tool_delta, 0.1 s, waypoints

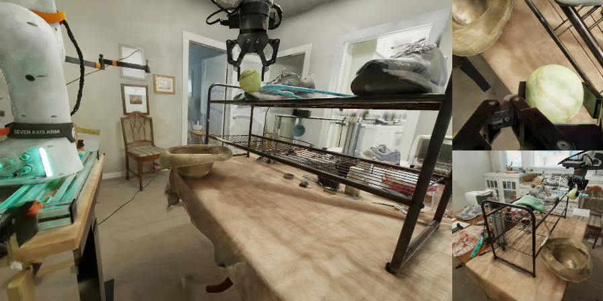R 64 -94 555, 4 99 14, 99 -2 -14, 63. Camera 275, 1 21 98, 100 -5 0

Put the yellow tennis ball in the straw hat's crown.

R513458521502500482460
